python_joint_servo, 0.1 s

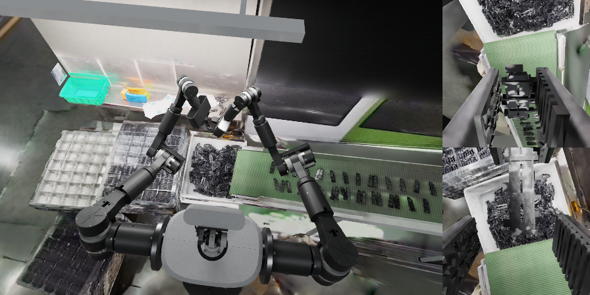R joints -17 103 60 -62 43 111 -24, 556 45 595, 11 33 -94, 95 -31 0, 47. L joints -153 -110 111 -73 -38 126 -127, 579 104 586, -10 -33 -94, 96 -29 0, 22. Camera -97 -20 1582, 49 3 -87, 11 -99 2
right.servo_j([-0.297, 1.806, 1.049, -1.081, 0.743, 1.929, -0.414])
right.gripper.move(0.047)
left.servo_j([-2.663, -1.924, 1.942, -1.281, -0.666, 2.206, -2.214])
left.gripper.move(0.022)

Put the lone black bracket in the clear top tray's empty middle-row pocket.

right.gripper.move(0.046)
left.servo_j([-2.570, -1.790, 1.939, -1.324, -0.661, 2.155, -2.170])
left.gripper.move(0.000)
